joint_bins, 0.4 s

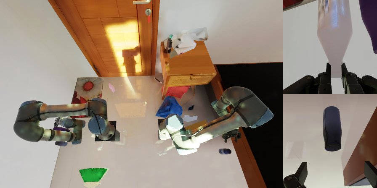R joints -160 -149 -103 -36 48 -63, -113 -861 213, -71 -3 -71, 0 -100 4, 88. L joints 8 -165 -125 71 67 196, 161 822 246, 28 77 -58, -94 35 0, 17. Camera -196 -46 1429, 46 0 -89, -4 -100 -2

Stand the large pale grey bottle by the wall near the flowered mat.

128 128 128 127 128 128 255 131 123 133 127 126 130 0
